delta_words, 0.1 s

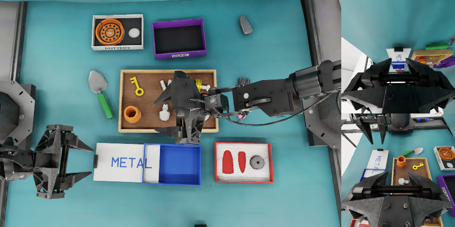R -30 574 110, -83 56 -5, -3 6 100, 62. L -206 587 1, 50 87 -3, 4 1 100, 47. Camera 673, 0 98 20, 100 0 0

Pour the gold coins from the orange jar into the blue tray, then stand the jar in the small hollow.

R left 17 down 3 away 7 tipaway 1 tipleft 3 close 1 L right 0 tipaway 0 open 1
